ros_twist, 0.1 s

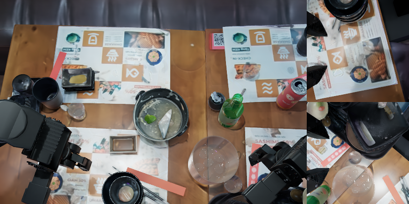R 267 -218 225, 0 -1 -100, 74 67 0, 59. L 287 269 156, 0 0 -100, 27 96 0, 60. Camera 144 51 1057, 34 1 -94, 2 -100 0

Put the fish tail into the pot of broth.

finished: true
